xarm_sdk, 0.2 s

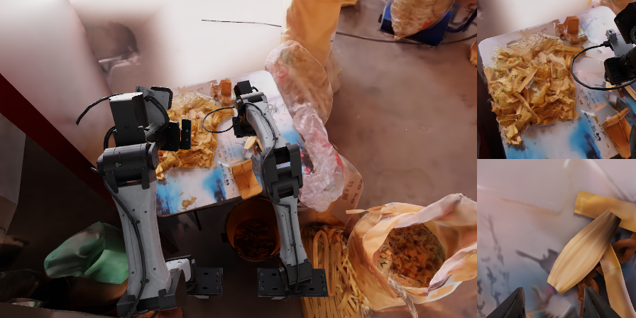R 499 -18 73, 21 6 -98, 16 -99 -3, 39. L 307 178 399, 77 -7 -63, -10 -100 -1, 98. Camera -101 0 974, 48 1 -88, 1 -100 0
right.set_servo_cartesian([498.9, -18.3, 72.5, -178.5, -12.5, 8.8])
right.set_gripper_position(337)
left.set_servo_cartesian([306.9, 177.9, 398.8, -179.4, -50.8, -6.2])
left.set_gripper_position(850)

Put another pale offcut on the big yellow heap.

right.set_servo_cartesian([453.4, -83.9, 72.5, -181.2, -1.7, 32.1])
right.set_gripper_position(342)
left.set_servo_cartesian([306.9, 177.9, 398.9, -179.4, -50.8, -6.1])
